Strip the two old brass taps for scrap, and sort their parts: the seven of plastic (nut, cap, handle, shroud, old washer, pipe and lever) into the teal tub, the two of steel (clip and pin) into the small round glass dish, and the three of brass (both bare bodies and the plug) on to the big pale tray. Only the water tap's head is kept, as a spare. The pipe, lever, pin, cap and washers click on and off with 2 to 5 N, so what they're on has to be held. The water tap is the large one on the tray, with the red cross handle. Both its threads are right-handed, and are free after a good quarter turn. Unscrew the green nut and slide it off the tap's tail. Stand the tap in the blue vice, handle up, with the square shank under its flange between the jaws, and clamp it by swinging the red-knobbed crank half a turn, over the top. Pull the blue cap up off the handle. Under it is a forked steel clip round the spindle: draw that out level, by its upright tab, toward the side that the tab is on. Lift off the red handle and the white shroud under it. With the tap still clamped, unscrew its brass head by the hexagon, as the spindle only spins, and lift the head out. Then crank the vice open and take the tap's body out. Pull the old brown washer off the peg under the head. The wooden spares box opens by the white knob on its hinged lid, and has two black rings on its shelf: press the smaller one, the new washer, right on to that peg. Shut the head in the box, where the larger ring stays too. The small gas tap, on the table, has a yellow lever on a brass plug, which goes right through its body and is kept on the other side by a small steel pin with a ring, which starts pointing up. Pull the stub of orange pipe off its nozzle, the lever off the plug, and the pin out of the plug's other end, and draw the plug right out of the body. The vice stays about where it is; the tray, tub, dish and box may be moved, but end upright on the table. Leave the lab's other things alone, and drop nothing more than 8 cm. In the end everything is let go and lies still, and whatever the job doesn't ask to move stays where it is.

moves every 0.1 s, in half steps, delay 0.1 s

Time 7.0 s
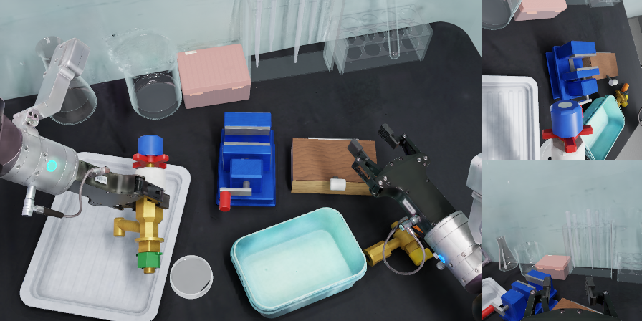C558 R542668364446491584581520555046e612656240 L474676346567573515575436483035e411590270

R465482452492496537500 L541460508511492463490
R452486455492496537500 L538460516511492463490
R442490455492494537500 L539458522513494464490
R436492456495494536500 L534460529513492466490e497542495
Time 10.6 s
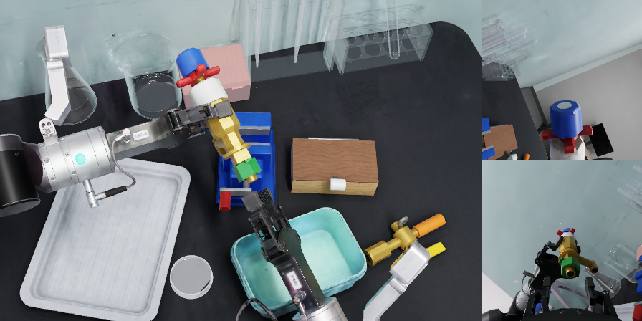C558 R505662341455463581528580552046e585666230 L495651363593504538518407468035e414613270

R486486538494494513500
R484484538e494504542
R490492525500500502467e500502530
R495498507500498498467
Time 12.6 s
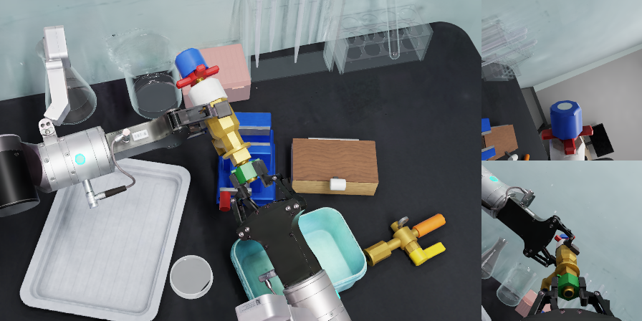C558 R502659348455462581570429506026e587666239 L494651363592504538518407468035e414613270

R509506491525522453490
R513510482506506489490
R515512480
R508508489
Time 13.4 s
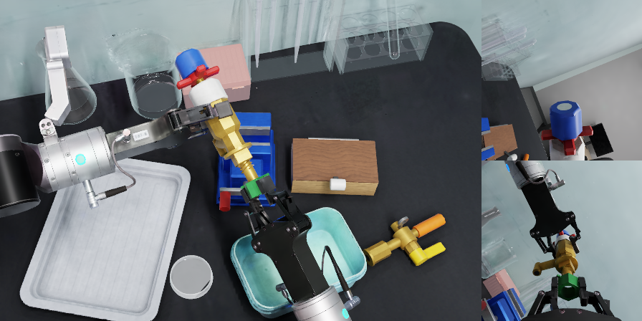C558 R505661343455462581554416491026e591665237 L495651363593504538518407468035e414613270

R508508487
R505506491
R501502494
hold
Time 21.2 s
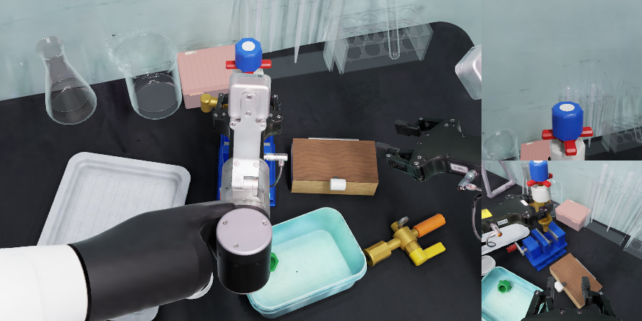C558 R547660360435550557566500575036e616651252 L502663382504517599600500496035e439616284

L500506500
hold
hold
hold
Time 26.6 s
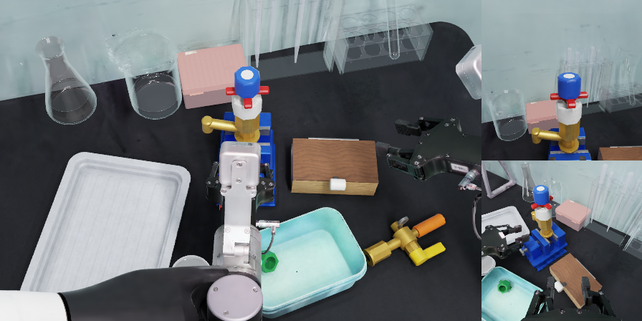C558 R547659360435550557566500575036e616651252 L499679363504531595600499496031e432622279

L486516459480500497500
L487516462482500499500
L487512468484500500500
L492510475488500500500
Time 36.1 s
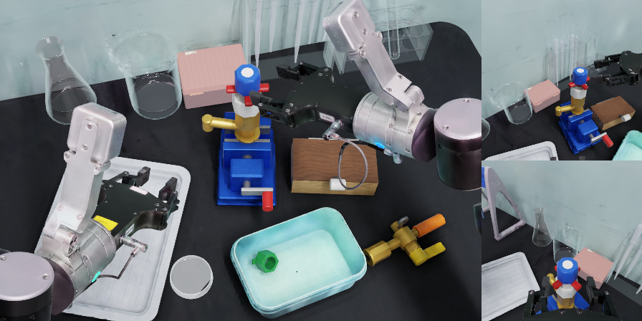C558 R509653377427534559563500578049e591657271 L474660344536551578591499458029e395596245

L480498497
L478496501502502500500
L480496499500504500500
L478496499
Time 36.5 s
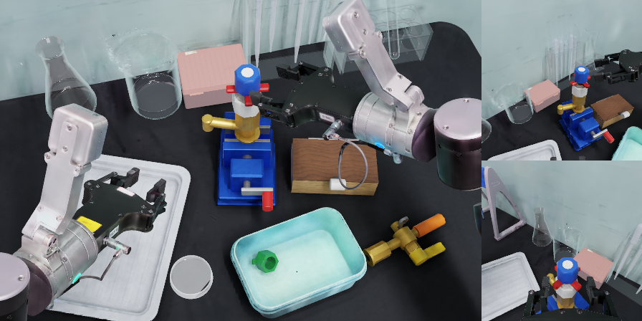C558 R509653377427534559563500578049e591657271 L471659344540550577589499455029e393596242

L484496500502500502500
L492500501
hold
hold
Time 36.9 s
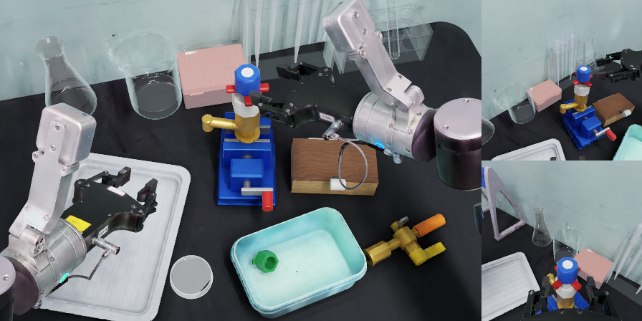C558 R509653377427534559563500578049e591657271 L469659344539550577589500455029e393596240

hold
R488506510
R477512519
R470514522
R468512524500498500500
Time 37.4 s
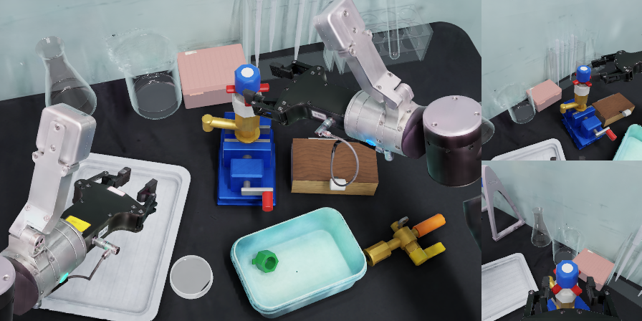C558 R506656380427534559563500578049e588656273 L469659344539550577589500455029e393596240

R470510522
R473508518
R486504510502500500470
R495500503500500500470
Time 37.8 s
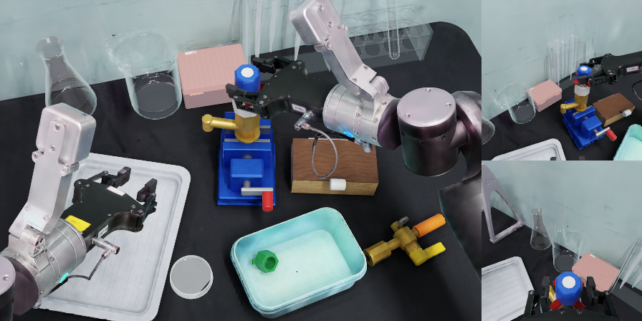C558 R501658383427534559562500578040e585655276 L469659344539550577589500455029e393596240

R500500502500500500479
R500500500500500500487
R500500500500500500487
R500500500500500500487
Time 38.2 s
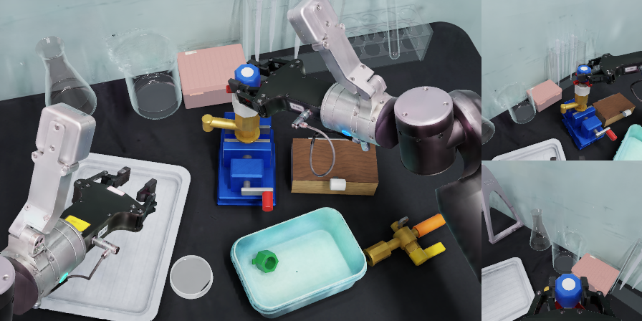C558 R501658384427535559563500578032e585655277 L469659344539550577589500455029e393596240

R500486500
R500472500
R498452500
R498434502
R499452504
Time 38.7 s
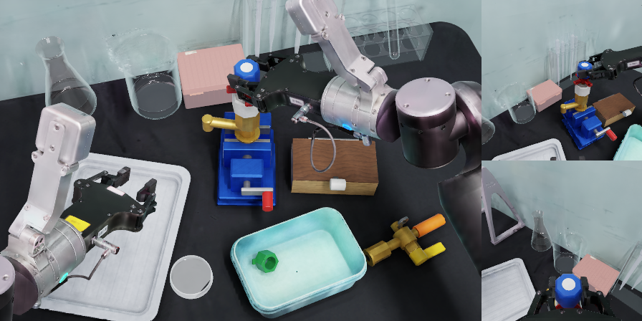C558 R501651383427535558563500578032e584654278 L469659344539550577589500455029e393596240

R502480502
R502496500
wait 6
R523500483498504498490
R543498468495508495490
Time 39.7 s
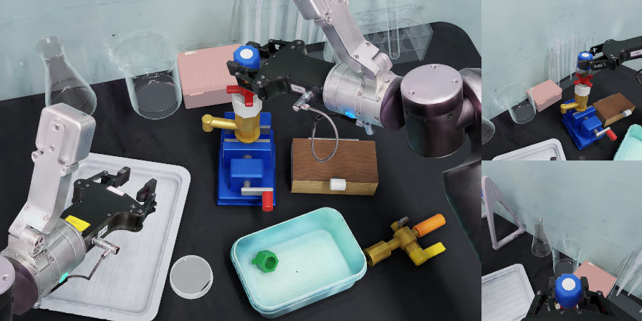C558 R502648382427535559563500578032e586654278 L469659344539550577589500455029e393596240

R555500458495510493490
R557500454495512493490
R557502454493512493490
R556508452493512493490 L509496509498496500489
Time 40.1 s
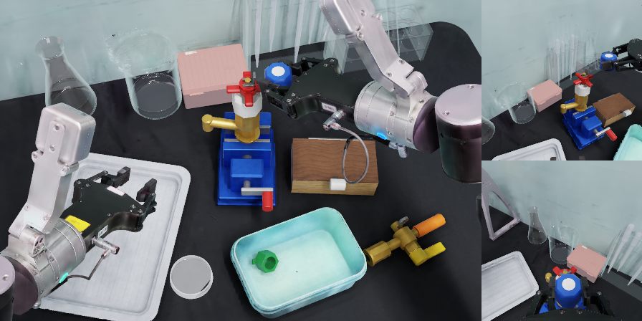C558 R513648374434542563569500572032e590657271 L469659344539550577589500455029e393596241

R554516451493512491490 L520492517496492499489
R550524449493512491490 L533488521496492501492
R531514468497508495490 L524492514
R520530471495508495490 L533488521498494500500
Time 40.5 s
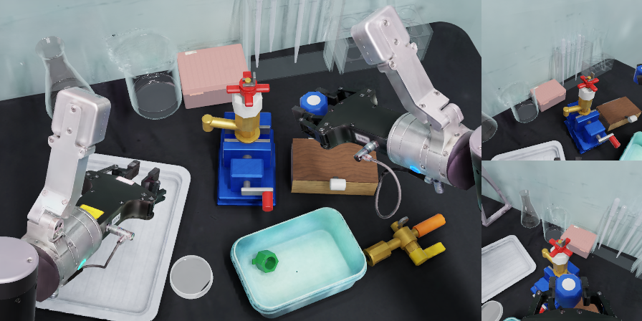C558 R522651365441547566574499567032e594660262 L472658347534552578592499460019e396596248

R521548465493510493490e515510456 L540488532494484501500
R521560455491512493490e514512443 L557482539494484501500
R512568457493510493490 L561480539494486501500
R497572463493508495490 L559480541494484501500
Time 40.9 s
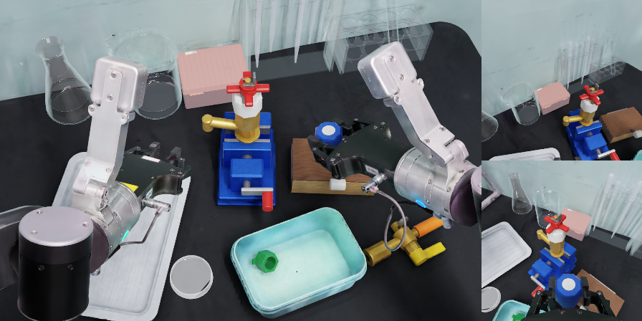C558 R527660358449553568580498561032e596662254 L479656354523557579596498473019e402596259

R493576465493508495490 L561480541494484501500
R493546477496504497490 L541486524498492500500e536512544
R493548479496502497490 L541484526498492500500e539514540
R493560479497506495490 L542492532494484501500
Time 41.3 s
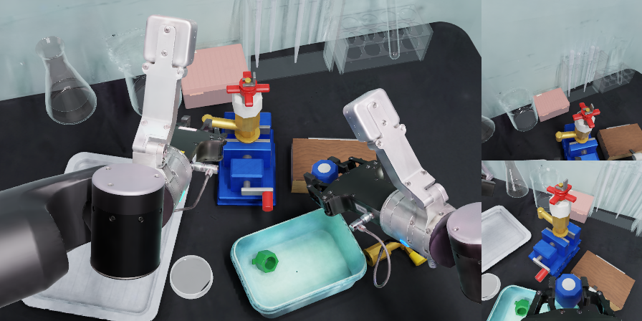C558 R526671354454555569582497557032e594664245 L486653361514560579599499484019e412596271

R490580470493508495490 L561484539494484501500
R491552478494504499490e501502478 L541490522496490499500
R493550479494504497490e503500480 L539486524496490499500
R497560479497506493490 L540488532494484501500
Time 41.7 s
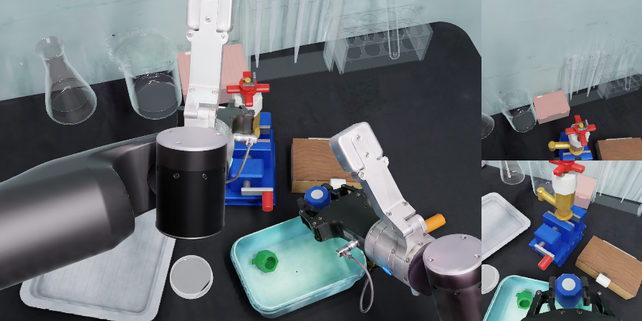C558 R525681350457558569584497554032e593665240 L494651366506562578600499493019e422597279

R488576470493506495490 L555480538496486499500
R491550478494504497490 L539488524496492499500
R494542485 L530494519498492500500
R497540490498502500490 L524498518498492500500
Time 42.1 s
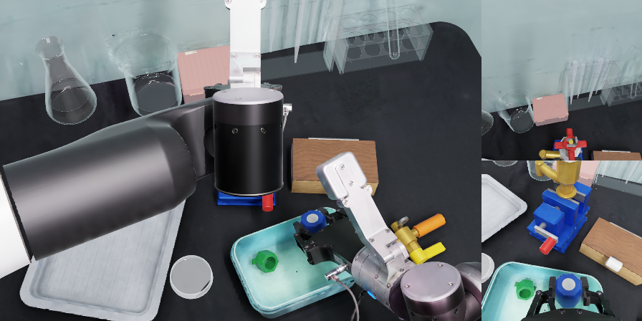C558 R524692347461561570586496551032e592665235 L500649373498565576600500504019e434596286

R498548486 L528498514496494499500e542486516
R495534491498502498490 L521498511496494499500e534486513
R499530494 L513494508
R497524495 L508500501
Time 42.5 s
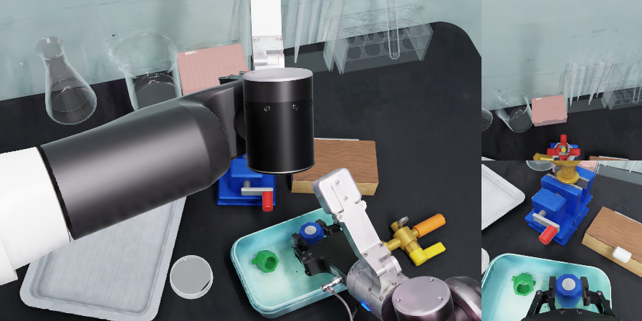C558 R524699345463562569587496550032e591665234 L504648375495567574600499508019e439595288

R498522498 L504502499
R498520498 L504502499
R498520498
R499520496
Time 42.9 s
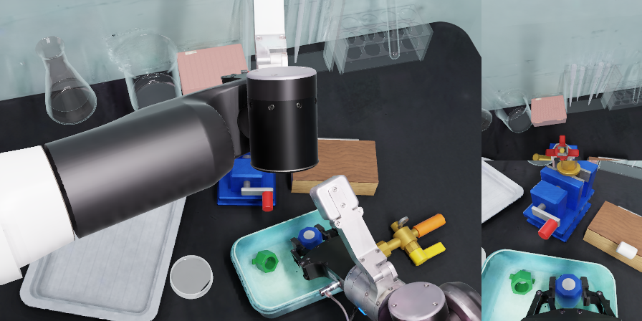C558 R524702345463562569587496550032e591665233 L504648375495566575600499508019e440595288

R497518495
R496512497
R496506497
hold
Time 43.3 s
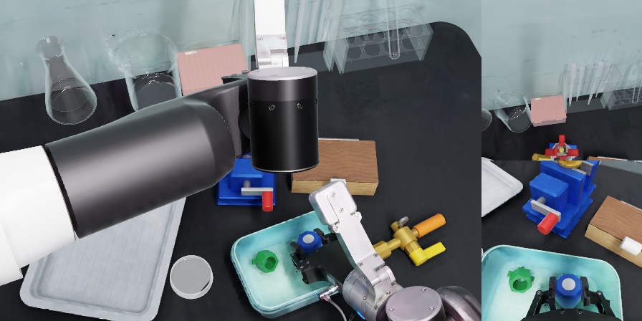C558 R524704345463562569587496550032e591665233 L504648375495567574600499508019e440595288

hold
hold
R498502500500500500514 L499506508500508500500
R498502500500500500511 L500514516500516500500
R500500500500500500508 L488524525500518500500
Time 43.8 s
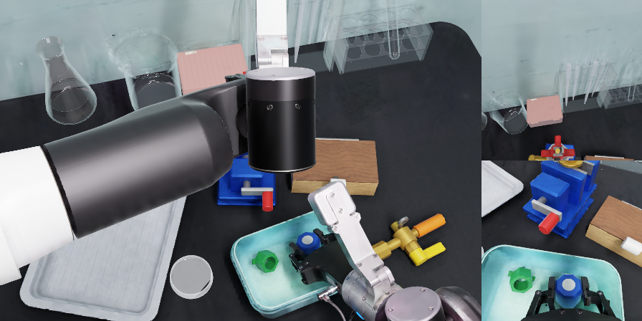C558 R524705345463562569587496550042e591665233 L506650377500567575600499501019e439595288

L488528529500520500500
L487530530500512500500
L491528531
L497518518500500500481
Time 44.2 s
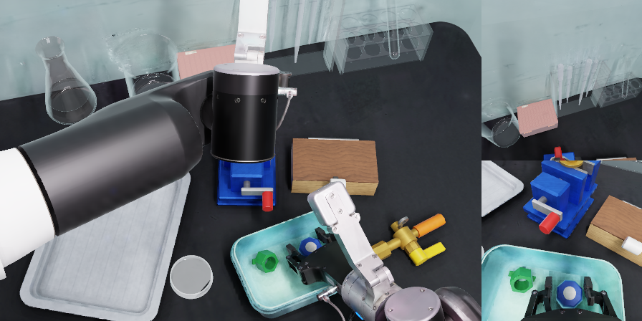C558 R524705345463562569587496550042e591665233 L505654382508566574600498492019e437596287

L499506504500500502481
L498502500500500502490
hold
hold
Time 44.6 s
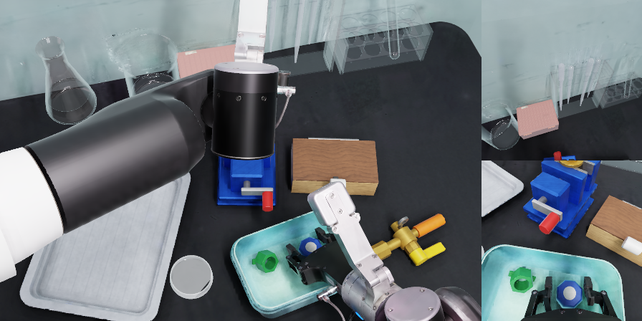C558 R524705345463562569587496550042e591665233 L505656383507566574600498492002e439597288

hold
R500476500 L510500499
R500452500 L523500497
R509430509502498502500 L531500496
R518426515503494505500 L531500496
R522436517504494503500 L525500498
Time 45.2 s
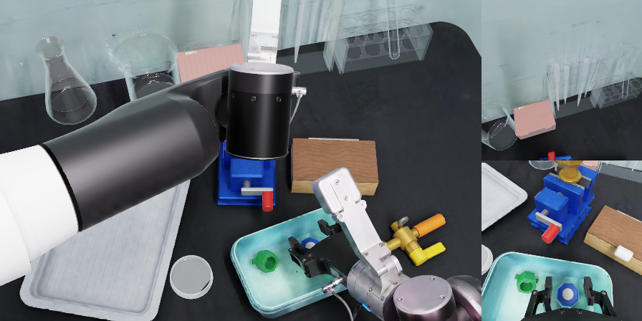C558 R524695345461563568586497551042e592665234 L508656383507566574600499492002e441597288

R529444522506490503500 L512500500
R534442527505486505500 L504498499
R548442531506486503500
R546440531508486503500
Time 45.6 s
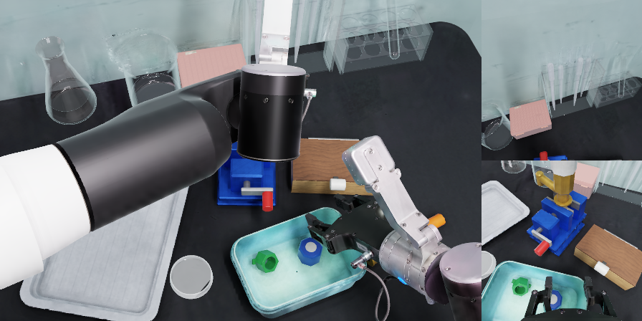C558 R531683349452559565580499560042e602662240 L510656383507567574600499491002e443598289

R546442531507486505500
R546442531505486505500
R546446531506488503500e558460535
R542450528506490503500e552460530
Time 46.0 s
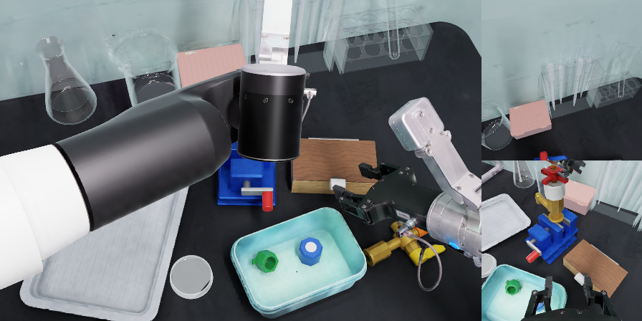C558 R538671354443554562573501568042e612656246 L510656383507566574600499492002e443598289

R537462524504490501500 Le498510500
R529470520504492501500 Le498512500
R520478515
R517482511502496502500
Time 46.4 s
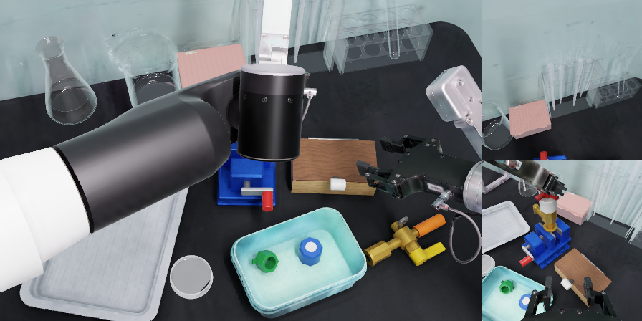C558 R544664358439552560570499572042e619650250 L510656383507567574600498492002e443599289

R513484508
R517486511502498500500
R511488508502496500500
R511488508
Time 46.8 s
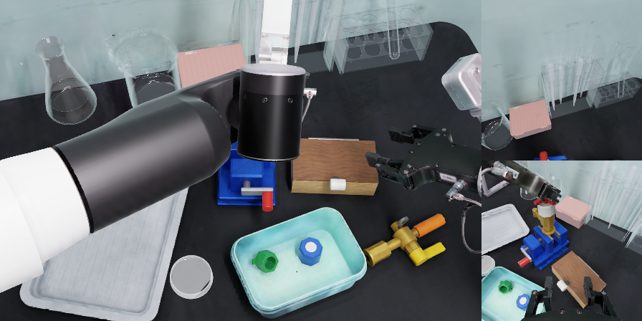C558 R546662359436551558567500574042e620648251 L510656383507566574600499492002e443599289

R511488508500498502500
R509488507502496502500
R509492507
R505496505
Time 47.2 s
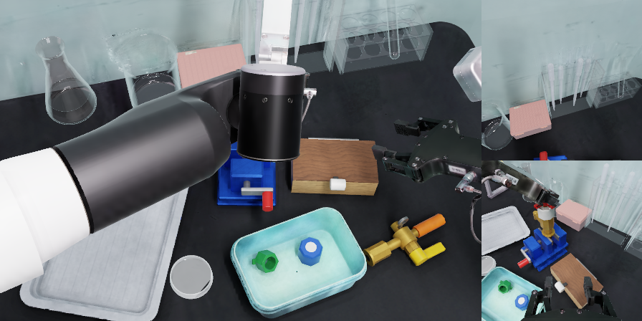C558 R547660360435550557566500576042e622647252 L510656383507566574600498492002e442599289

hold
hold
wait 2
R480498511 L492482487
R459494520498498500500 L486466474498502500499
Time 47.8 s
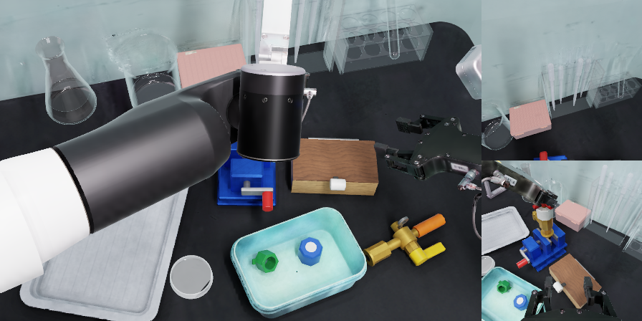C558 R547659361435550557566500575042e620647255 L510655381507567574600499492002e440599288

R437490527498496498500 L476484460498506500499
R433486533500494498500 L469514451500506500499
R435486529 L469532451498504502499
R437486527498496498500 L473544452496504501499
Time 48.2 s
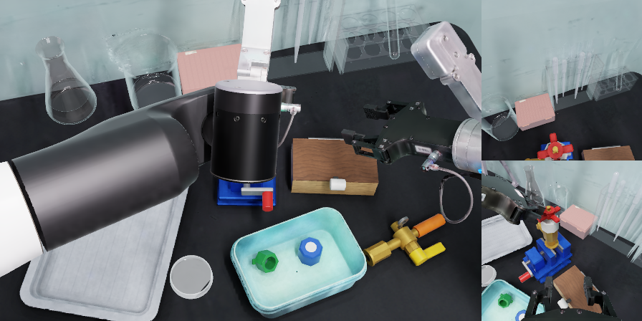C558 R535658366434552555564500577042e614648265 L505655373509568573599499488002e432598285

R435488529 L472548453498504502499
R431484532500496498500 L471556451498504502499
R431486528500494500500e462488555 L473556450498506502499e460532472
R433486529500494500500e464484555 L471556449496506499499e462532470
